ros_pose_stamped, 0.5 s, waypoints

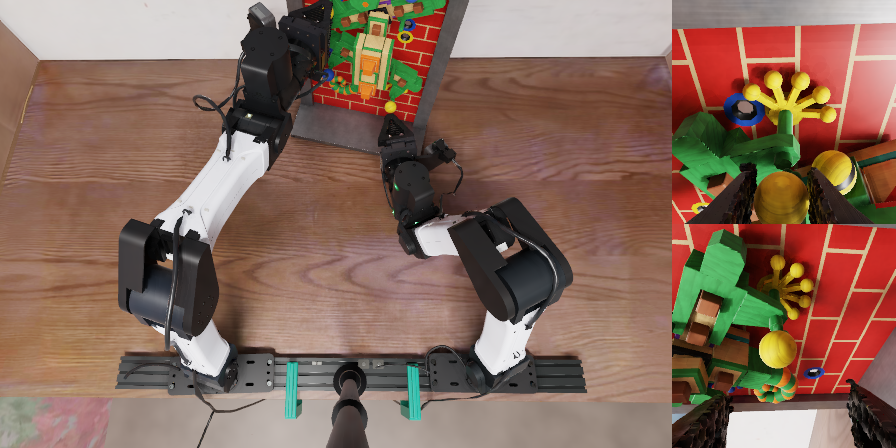R 464 -86 145, 99 11 -10, -8 -11 -99, 56. L 546 43 356, 91 -42 -1, -1 -4 100, 23. Camera 0 21 873, 34 1 -94, 0 -100 -1
right_pose: {position: {x: 0.4643, y: -0.0855, z: 0.1449}, orientation: {x: -0.577, y: 0.464, z: -0.472, w: 0.477}}
right_gripper: {position: 0.0559}
left_pose: {position: {x: 0.5461, y: 0.0427, z: 0.3561}, orientation: {x: 0.604, y: 0.371, z: 0.391, w: 0.587}}
left_gripper: {position: 0.0230}

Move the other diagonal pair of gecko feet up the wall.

right_pose: {position: {x: 0.4659, y: -0.0864, z: 0.1355}, orientation: {x: -0.578, y: 0.469, z: -0.468, w: 0.476}}
left_pose: {position: {x: 0.5458, y: 0.0420, z: 0.3560}, orientation: {x: 0.605, y: 0.369, z: 0.390, w: 0.589}}
left_gripper: {position: 0.0124}
